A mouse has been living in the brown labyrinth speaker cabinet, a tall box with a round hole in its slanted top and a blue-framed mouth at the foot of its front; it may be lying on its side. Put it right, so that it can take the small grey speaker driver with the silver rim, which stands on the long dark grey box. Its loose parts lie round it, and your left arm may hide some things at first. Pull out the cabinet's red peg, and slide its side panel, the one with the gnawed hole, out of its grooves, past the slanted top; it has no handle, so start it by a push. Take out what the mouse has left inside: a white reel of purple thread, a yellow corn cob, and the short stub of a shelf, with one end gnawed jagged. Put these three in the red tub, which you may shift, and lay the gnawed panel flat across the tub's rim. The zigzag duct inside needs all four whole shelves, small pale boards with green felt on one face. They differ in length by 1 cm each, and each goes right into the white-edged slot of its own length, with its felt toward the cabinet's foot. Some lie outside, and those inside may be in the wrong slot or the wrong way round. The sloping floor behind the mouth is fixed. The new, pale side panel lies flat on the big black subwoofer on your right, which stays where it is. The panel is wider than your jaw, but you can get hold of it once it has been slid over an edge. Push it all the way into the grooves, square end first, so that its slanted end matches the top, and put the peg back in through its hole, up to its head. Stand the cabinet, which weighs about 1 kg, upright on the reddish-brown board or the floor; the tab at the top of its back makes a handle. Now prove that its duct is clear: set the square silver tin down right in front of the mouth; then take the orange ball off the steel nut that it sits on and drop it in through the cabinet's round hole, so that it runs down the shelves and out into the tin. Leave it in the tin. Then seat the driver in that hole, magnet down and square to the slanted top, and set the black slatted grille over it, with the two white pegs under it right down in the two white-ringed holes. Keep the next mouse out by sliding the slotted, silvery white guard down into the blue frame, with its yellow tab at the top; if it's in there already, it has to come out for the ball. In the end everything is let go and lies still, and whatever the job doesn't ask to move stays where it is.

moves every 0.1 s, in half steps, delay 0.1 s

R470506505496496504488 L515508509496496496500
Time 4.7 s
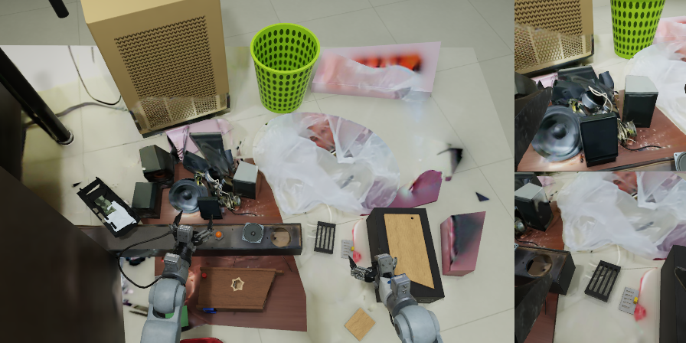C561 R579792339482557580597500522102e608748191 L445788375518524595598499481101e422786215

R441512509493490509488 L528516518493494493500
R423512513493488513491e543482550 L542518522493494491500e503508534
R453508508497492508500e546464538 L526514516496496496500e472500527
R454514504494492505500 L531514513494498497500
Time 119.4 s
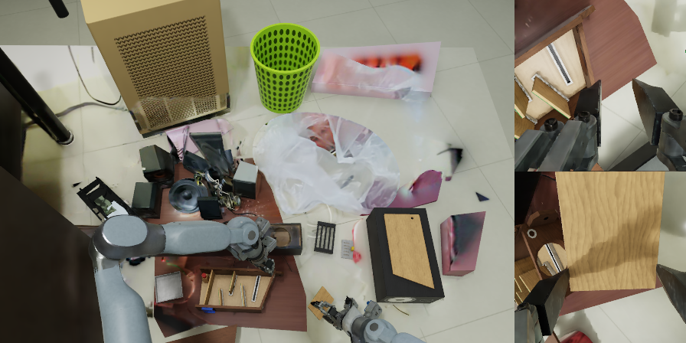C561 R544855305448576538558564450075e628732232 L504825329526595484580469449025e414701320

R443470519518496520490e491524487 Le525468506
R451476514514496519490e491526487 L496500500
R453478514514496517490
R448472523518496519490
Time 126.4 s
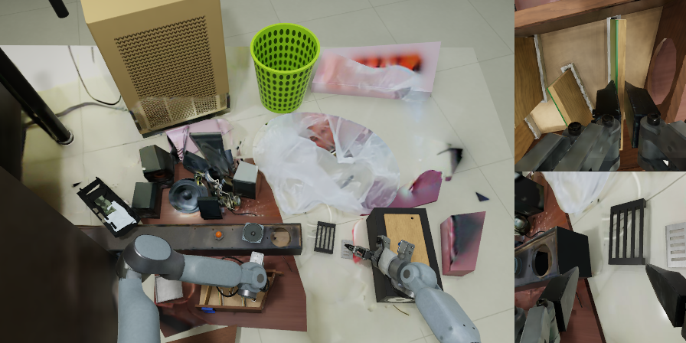C561 R582838357456572554583556493060e626736240 L491864326502599510597500477006e419731316

R564504544502500482500 Le489512493
R541504529501500488500
R541506527501500488500
R549508534501500484500e497498528
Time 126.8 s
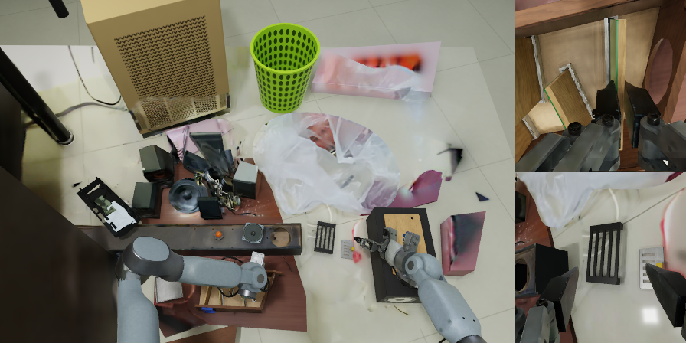C561 R592838364463575555588547494060e625737244 L492864326503599511597500476006e419732316

R564504542502500482500e495496535
R543502528503500488500
R541506527501500490500
R549510532501498484500
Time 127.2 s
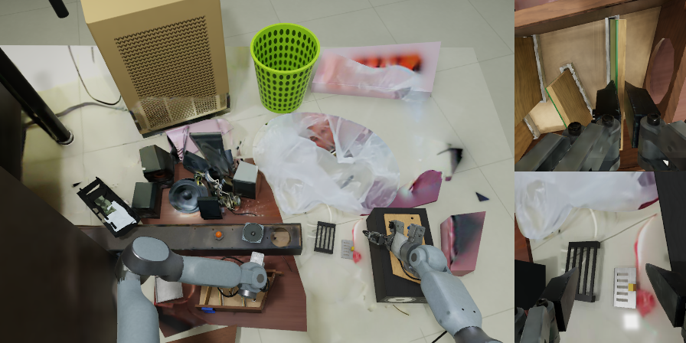C561 R602838371471578556592538495060e625737249 L492864326502599510597500476006e418733315

R564506544502500482500 Le491512493
R543504528501502488500 Le491512493
R541506527501500488500
R551508532501498484500e491496537
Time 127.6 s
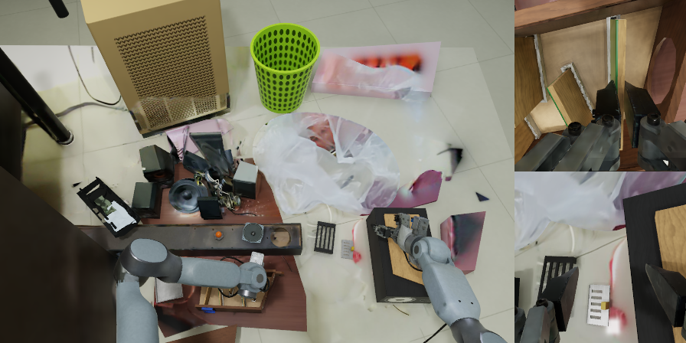C561 R612839378479579557596528496060e623738254 L492864326502599510597500476006e417734315

R562504543502500482500e488496543
R545502528501500488500
R541506527501500488500
R553508533501500484500
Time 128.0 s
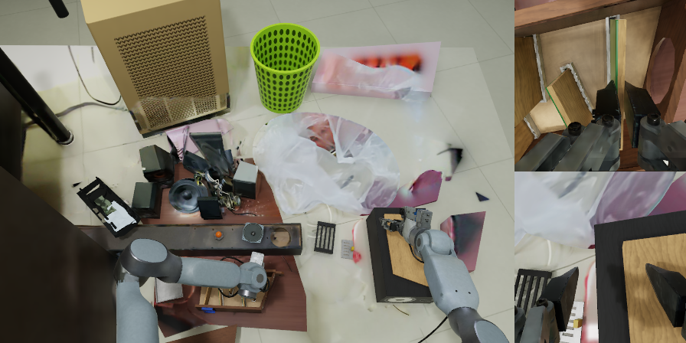C561 R622839384487580558598518497060e621738260 L492864326502599510597500476006e417734315

R558506539503500484500
R543502528501502488500
R538506519499502490500 Le493510495
R532506519499500490500 Le491510493
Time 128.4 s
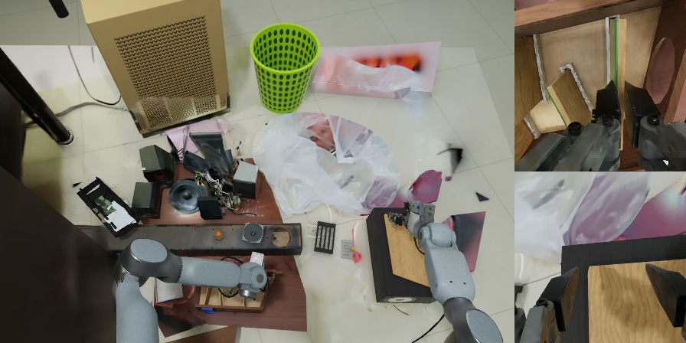C561 R631839391495580559600509497060e618739266 L492863326502599511597500476006e417734315

R532504519501500490500
R526504516501500492500
R521504512e492492523
R517504509500500496500e494492521
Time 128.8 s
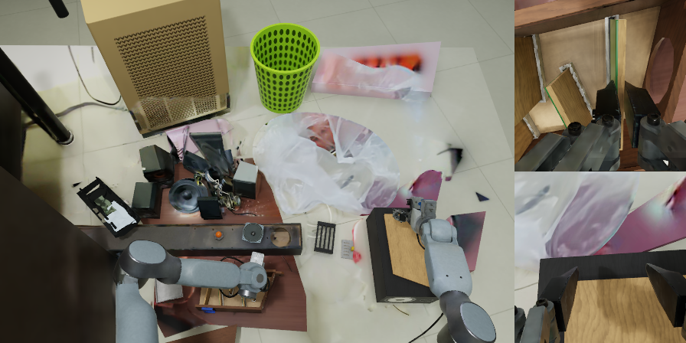C561 R636840394498580560600504497060e616739270 L492864326502599510597500476006e416735314

R517502507499500494500
R513506507
R511506509500498496500
R515504507499500494500
